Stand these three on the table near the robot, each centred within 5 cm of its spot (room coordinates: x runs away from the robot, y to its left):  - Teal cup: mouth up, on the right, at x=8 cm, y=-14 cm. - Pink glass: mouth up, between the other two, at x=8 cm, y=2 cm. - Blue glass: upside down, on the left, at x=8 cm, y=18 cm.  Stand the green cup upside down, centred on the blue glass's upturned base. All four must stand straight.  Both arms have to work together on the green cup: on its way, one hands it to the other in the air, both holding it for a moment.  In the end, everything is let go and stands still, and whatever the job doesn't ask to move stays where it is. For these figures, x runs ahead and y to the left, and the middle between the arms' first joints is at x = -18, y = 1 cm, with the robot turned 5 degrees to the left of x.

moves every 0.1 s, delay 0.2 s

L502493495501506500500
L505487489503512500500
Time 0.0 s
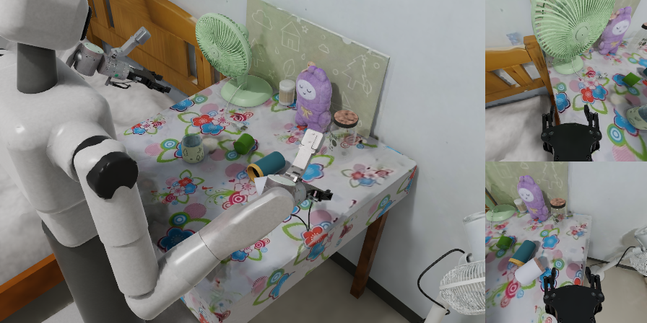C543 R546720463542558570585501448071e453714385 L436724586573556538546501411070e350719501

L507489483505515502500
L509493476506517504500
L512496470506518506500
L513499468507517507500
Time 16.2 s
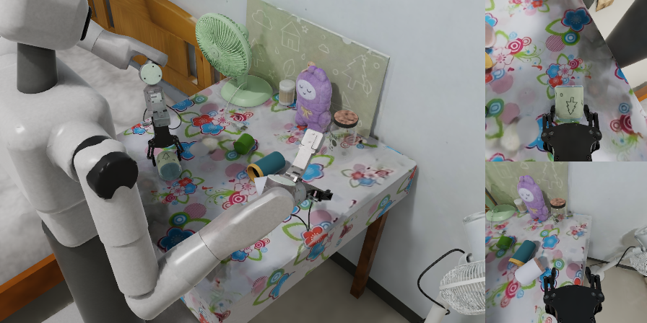C543 R546720463542558570585501448071e453714385 L442748517514589457405500469069e367649559

L504497493518502505500
L504498493518502505500
L503499492517502505500
L503499492518502505500
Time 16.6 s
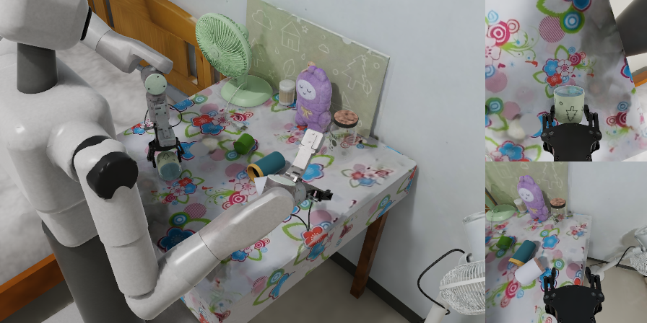C543 R546720463542558570585501448071e453714385 L443748516505598483405499469069e377646557

L503499492517502505500
L503500491515502504500
L502500494509501502500
L502500495504501501500
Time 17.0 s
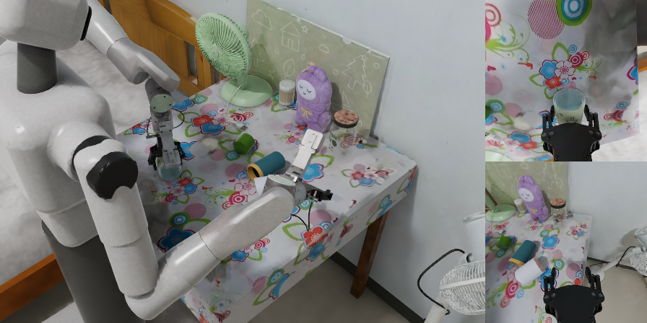C543 R546720463542558570585501448071e453714385 L443748514498600505405500469069e392644553

L502501496503500501500
L502501494504500501500
L501501494503500501500
L502500496
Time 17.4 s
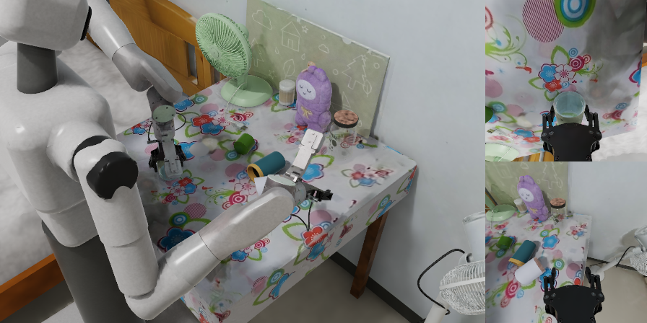C543 R546720463542558570585501448071e453714385 L444748512495599515405500470069e400644549

L502500499e504495497
Le503495498
L502499501
hold
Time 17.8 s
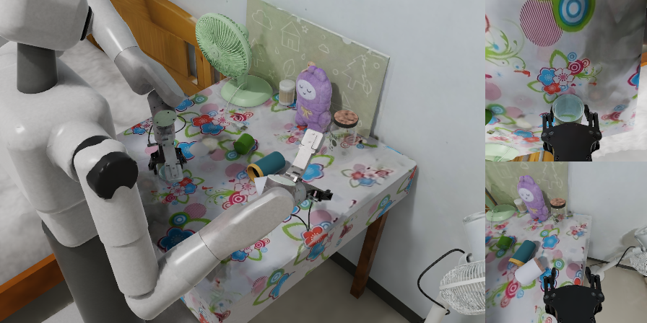C543 R546720463542558570585501448071e453714385 L444748510494598518405500470069e403644548

hold
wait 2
L501499501500500500460
L500499500500500500460
L500500500500500500460
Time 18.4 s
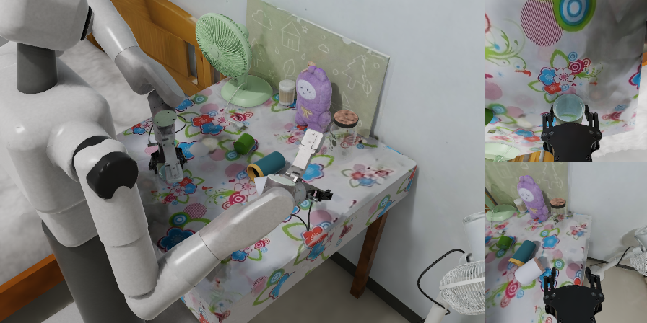C543 R546720463542558570585501448071e453714385 L444748511494598518405500470069e403643547

L500500500500500500460
L499500500500500500460
L498491500495499497490
L498483500490498495490
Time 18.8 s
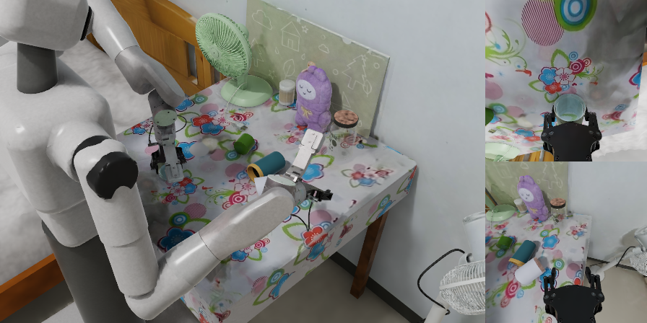C543 R546720463542558570585501448071e453714385 L444748511494598518405500470062e402643548

L498483502486496492490
L497487502484496490490
L494490503483495490490
L493491503483495491490
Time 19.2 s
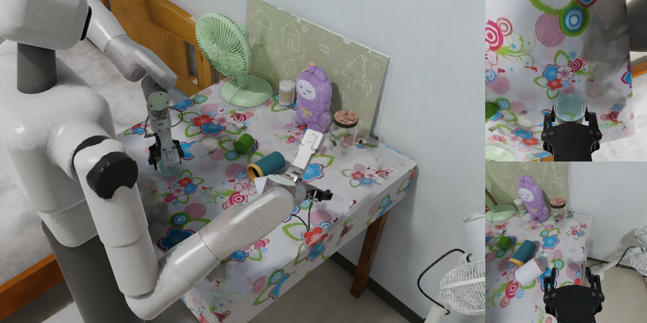C543 R546720463542558570585501448071e453714385 L444744511501600505405502468062e392642553

L493492503483495491490e446507507
L493493504483495491490
L490495505483495491490
L489496505483495491490
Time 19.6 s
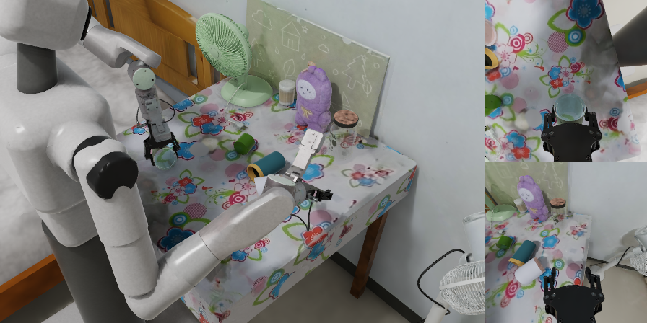C543 R546720463542558570585501448071e453714386 L442740512517596478408507461062e367645558

Re498502506 L489498505483494492490
Re498502507 L489499506483494492490
R498490505506503500500 L489500507483495492490
R497482507510507501500 L489501507484495492490
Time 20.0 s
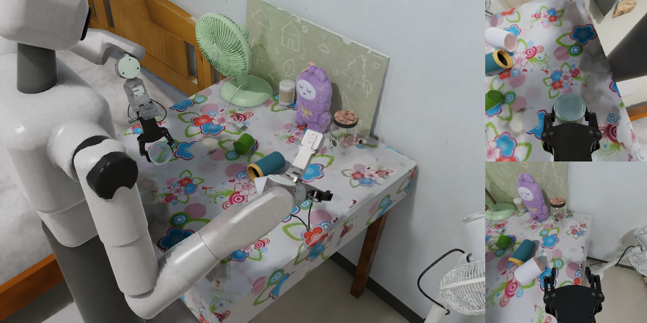C543 R546720463542559569585500448071e452715387 L439737513532584457412509453062e349648557

R491482516514510502500 L490502507484495492490
R486484523516511502500 L490503506483495492490
R480491530513508503500 L490504506485495493490e488511495
R478496532509506503500e470499523 L491505505488496495490e492511496
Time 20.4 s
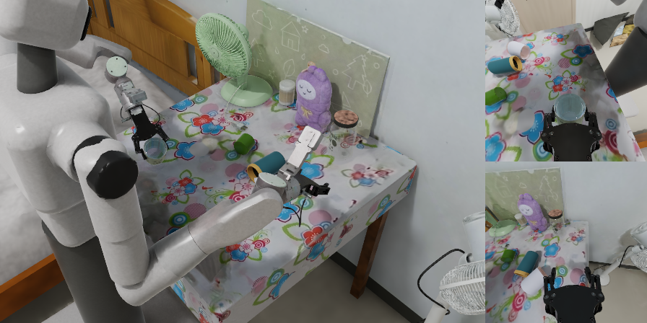C543 R545715465548551571580507440071e446716394 L436736514543569442416509447062e339651554

R478498533508505503500e473497517 L494504503489497495490
R485500520504502502500 L496503502494498497490
R486502520502501503500 L496503501494498497490
R484503525501502503500 L496501501490498494490
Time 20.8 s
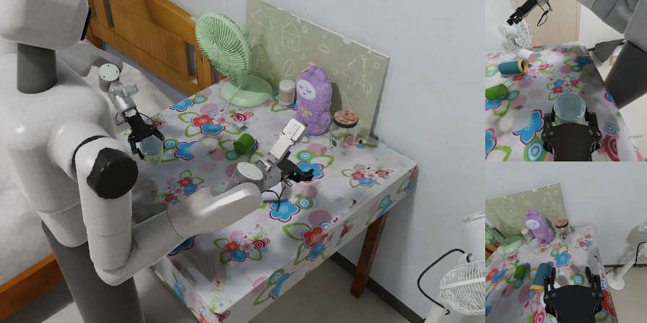C543 R537713477555542572573519434071e433717406 L433737516553552433419506441062e336655553

R478504533502501504500 L494506502489498495490
R485504520 L495506501493498498490
R486506520499499502500 L496505499494499498490
R484508526497500503500e505501500 L498502499492499496490
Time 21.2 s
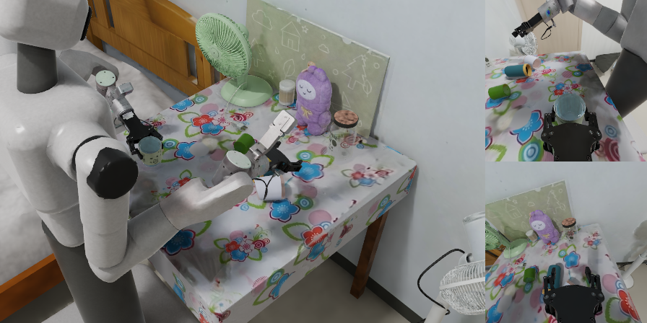C543 R531713487555542572570524432071e429716408 L432737517558539429422504438062e337658553

R480508532497499504500 L496505500492498496490
R488504520 L497505500495499498490
R487505521498498503500 L497506499497500499490
R485509526496498504500e512501507 L498505500497500498490
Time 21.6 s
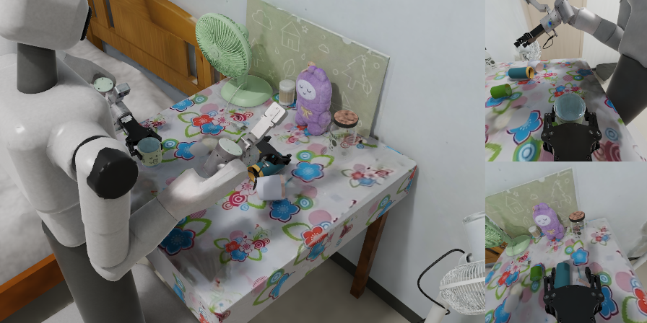C543 R525717496554546571569525432071e430716408 L432738517562528427423502436062e340661553

R481508532496497504500 L497507500497499499490
R489505520497498502500 L498505499
R489505521496497503500 L499504499
R486510526492497504500e519499514 L500505499
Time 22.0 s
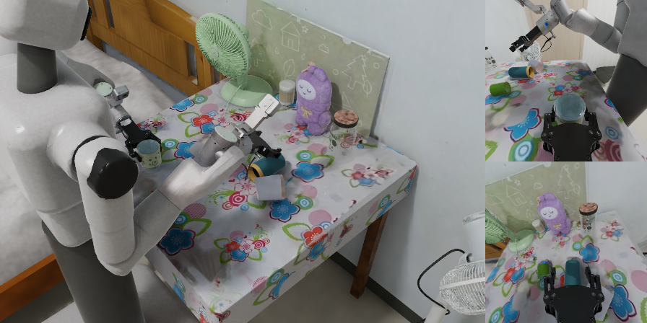C543 R519720507549553569569525432071e434716412 L431741517563524426424501435062e342664554

R483510532492495504500 L499506499
R490504520495496502500 L499504499
R490505520494496503500 L500502499500500500514
R487511525490494505500e536494516 L500500499500500500508
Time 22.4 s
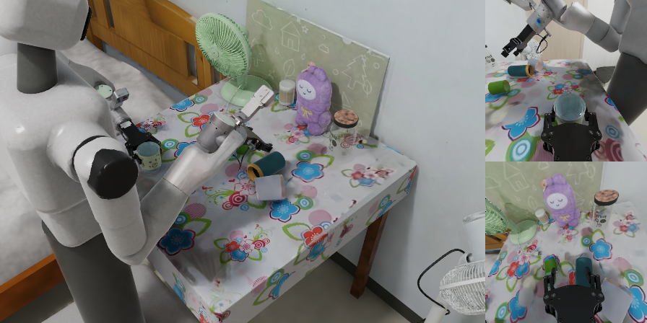C543 R513724516542562566571523433071e440715418 L431743517563524427424500435062e343665554

R489509524491494504500 L499500499500501500507
R495508520488494502500
R492511523485492505500
R496511522484491504500e558473523 L494493507
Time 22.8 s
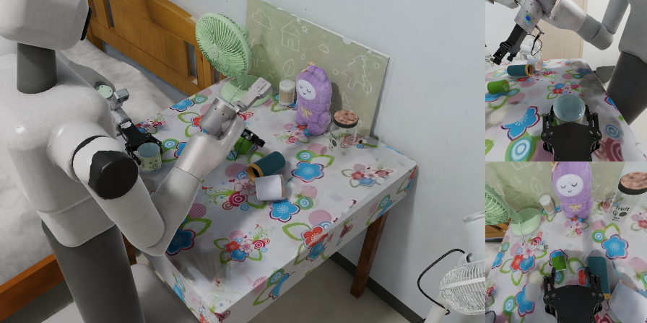C543 R507729525532573561574521436071e452713423 L431743517563524426424500435069e343665554

R501508519485491503500 L487487514
R505506513487493502500 L485484520
R504502509491495502500e530475516 L487483518
R504502506493496501500e525479510 L490485515
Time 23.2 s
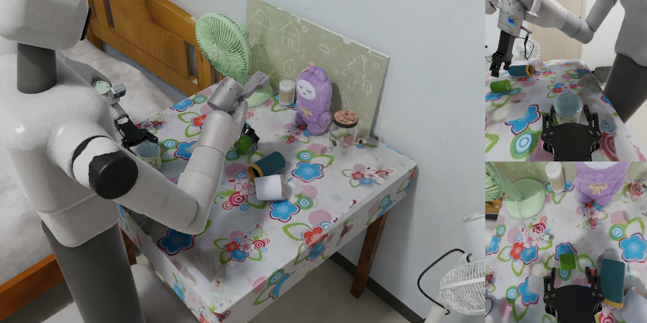C543 R502735533517587547580515442071e471704431 L427740520562524426423500436069e340663553

R506502503494497500500 L493489511
R504502503496498500500 L495490508
R501503504 L495491507
R499504504e516488499 L496492506
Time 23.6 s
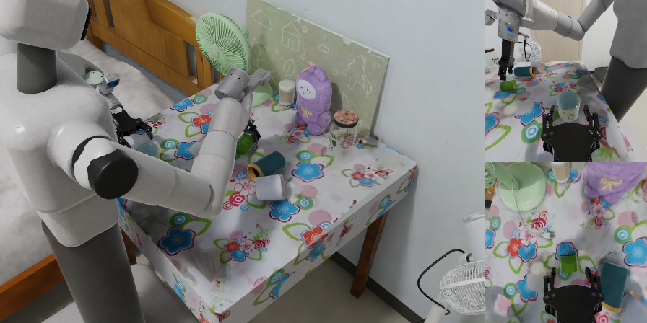C543 R502736535512591539583512446071e478697436 L423735525563524426424500435069e336660552

R499504503499499501500e519486498 L497494505
R508503500 L498494504
R504502501 L498495504
R500503502499500500500e512489501 L497494504
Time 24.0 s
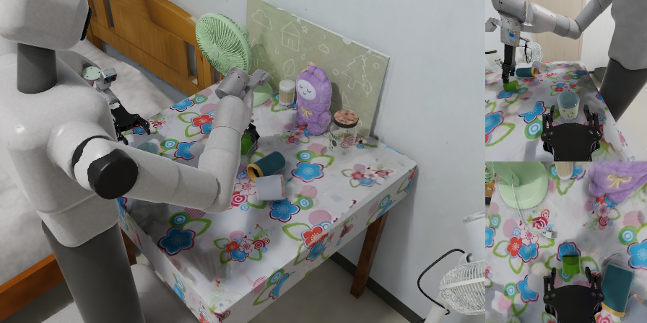C543 R501738537510592538584512447071e483693436 L421733528563524426424500435069e334659552

R500503502e515485501 L497494504
R507500499498500498500 L499496502
R505499499 L500498501
hold
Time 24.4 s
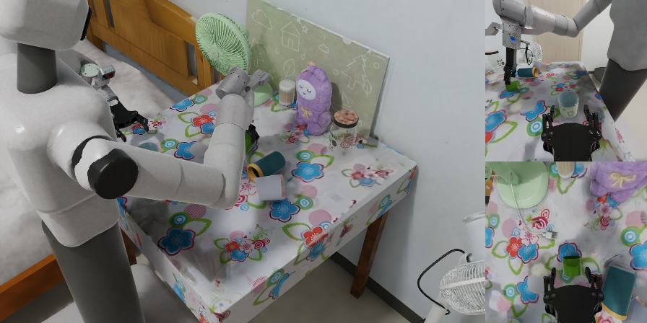C543 R501739538510592537584512447071e487690436 L420731529563524426424500435069e333658551

hold
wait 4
R501511504500499500500
R503521508500498500500
R503522507500498501500
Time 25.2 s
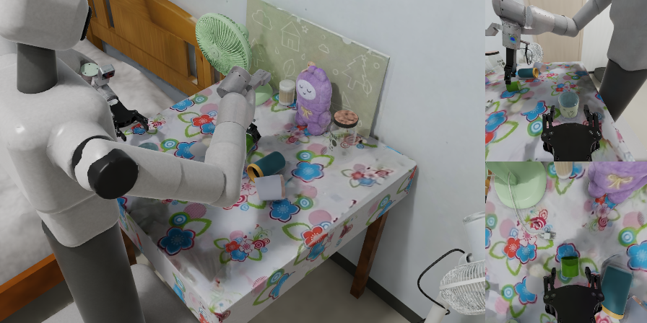C543 R503739538511593536584511447071e487688437 L420730530563524426424500435069e333658551

R503518507e509486505
R503514506e510485505
R509510502
R505505501500500499460
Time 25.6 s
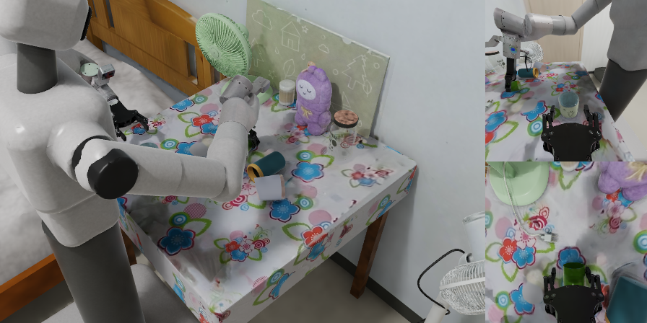C543 R502748541508593537585513449071e488686439 L420730530563524426424500435069e333658551

R501502501500500500460
R500499501500500500460
R500499501500500500460
R500499501500500500460
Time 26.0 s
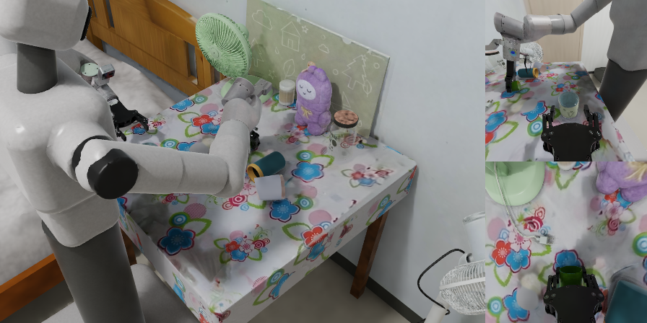C543 R504750541509593537585512449051e489684440 L420730530563524426424500435069e333658551

R500500500500500500460
R497490500502502504490
R495479499505504508490
R494478498507507512490e512500484
